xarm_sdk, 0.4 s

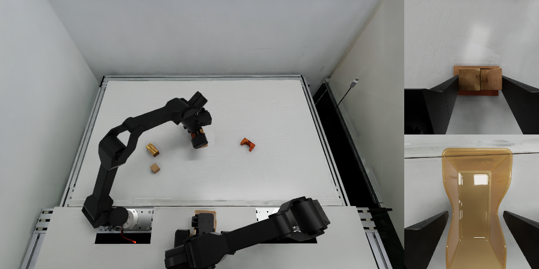R -73 2 56, 24 0 -97, -4 -100 -1, 86. L 349 22 43, 11 -33 -94, -95 -30 -1, 53. Camera -119 10 828, 51 0 -86, 0 -100 0
right.set_servo_cartesian([-73.0, 2.3, 56.3, -179.7, -14.0, -2.3])
right.set_gripper_position(849)
left.set_servo_cartesian([349.4, 22.3, 43.4, -179.7, -20.2, -72.7])
left.set_gripper_position(526)

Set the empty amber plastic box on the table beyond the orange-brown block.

right.set_servo_cartesian([-66.6, 2.9, 32.3, -179.5, -13.9, -2.5])
right.set_gripper_position(454)
left.set_servo_cartesian([352.4, 18.4, 29.0, -179.6, -20.4, -72.5])
left.set_gripper_position(129)
